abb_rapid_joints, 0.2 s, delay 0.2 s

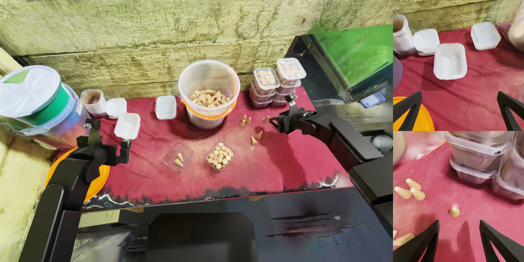R joints -20 31 22 -57 -27 28 23, 611 -307 56, 61 34 -71, 49 -87 0, 54. L joints -15 -16 7 105 17 -10 -39, 471 287 145, 78 -11 -61, -14 -99 -1, 98. Torso joints 12. Base. Camera 218 24 654, 49 0 -87, -1 -100 0
T_ROB_R: MoveAbsJ [-19.6,31.2,22.1,-56.8,-26.9,28.1,23.1], vmax, fine, tool0;
T_ROB_R: g_MoveTo 53.6;
T_ROB_L: MoveAbsJ [-15.0,-16.4,7.1,104.8,17.5,-10.5,-39.1], vmax, fine, tool0;
T_ROB_L: g_MoveTo 98.2;
Set_torso [11.9];
Set_base [0.0,0.0,0.0];

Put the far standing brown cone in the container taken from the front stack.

T_ROB_R: MoveAbsJ [-19.6,31.1,22.5,-56.5,-26.0,28.3,22.6], vmax, fine, tool0;
T_ROB_R: g_MoveTo 53.8;
T_ROB_L: g_MoveTo 100.0;
